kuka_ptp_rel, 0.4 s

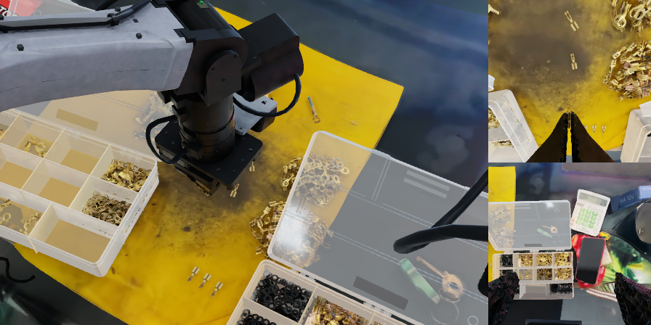R joints -14 78 99 -83 -7 -13, 281 -276 306, 47 1 -88, 1 -100 0, 94. L joints -25 112 87 -65 0 -23, 329 77 71, -1 0 -100, -5 -100 0, 6. Camera 18 -161 739, 45 28 -85, 52 -86 -1

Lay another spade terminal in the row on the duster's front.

L: PTP_REL {A1 -5.10, A2 -9.24, A3 -11.97, A4 2.49, A5 -0.17, A6 -5.87}
L: GRIP(2.8)
